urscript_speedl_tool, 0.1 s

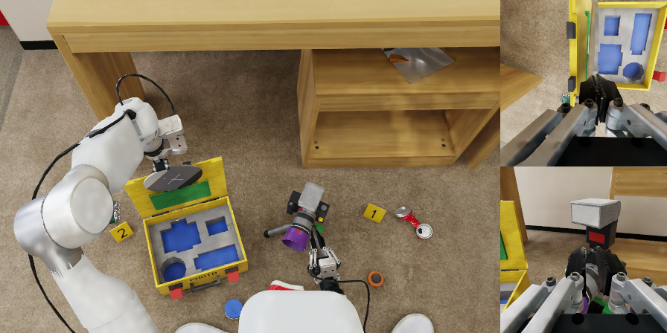R 166 1231 433, -17 4 98, 98 -2 17, 12. L -247 1108 580, 3 99 12, 27 10 -96, 4. Camera 1581, -1 88 47, 100 1 0

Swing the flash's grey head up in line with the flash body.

speedl(in_tool([0.000, 0.000, 0.000, 0.00, 0.00, 0.00]), a=5) # right
rq_move(224) # right
speedl(in_tool([0.005, -0.019, 0.013, 0.00, 0.00, 0.00]), a=5) # left
rq_move(255) # left
